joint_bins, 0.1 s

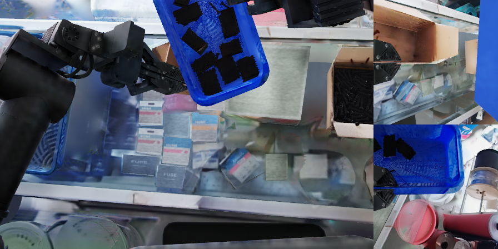R joints -55 -29 48 -100 -123 58 -65, 490 9 249, 39 39 -83, 41 -88 -23, 2. L joints -19 35 -26 -88 -7 6 -78, 400 116 64, -9 -70 -71, -99 12 0, 2. Camera 152 -4 860, 21 13 -97, 3 -99 -13

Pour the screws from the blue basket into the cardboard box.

133 129 128 123 137 123 131 0 140 130 135 110 129 146 138 0
